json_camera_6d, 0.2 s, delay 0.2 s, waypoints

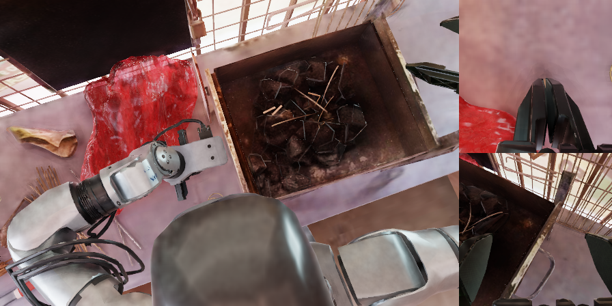R 284 -149 487, -61 -40 68, 67 -73 18, 82. L -59 27 686, 36 8 93, 26 95 -18, 2. Camera 691, 0 -18 -98
{"right": {"position": [0.284, -0.149, 0.487], "rotation": [-0.426, -0.562, -0.710, 0.665, -0.726, 0.176], "gripper": 0.082}, "left": {"position": [-0.059, 0.027, 0.686], "rotation": [0.896, -0.307, -0.321, 0.261, 0.949, -0.177], "gripper": 0.002}}

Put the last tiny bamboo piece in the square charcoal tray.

{"right": {"position": [0.283, -0.149, 0.487], "rotation": [-0.426, -0.561, -0.710, 0.665, -0.726, 0.176], "gripper": 0.082}, "left": {"position": [-0.072, 0.010, 0.621], "rotation": [0.890, -0.311, -0.334, 0.264, 0.948, -0.179], "gripper": 0.000}}
